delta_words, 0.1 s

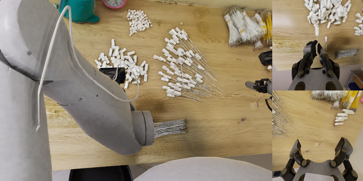R 680 743 264, 15 85 50, 92 -31 25, 121. L 159 780 155, 6 91 41, 99 -11 11, 0. Camera 857, 27 93 24, 96 -28 0

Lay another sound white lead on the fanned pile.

R right 0 L right 46 down 2 away 60 tipnear 3 ccw 16 tipright 11
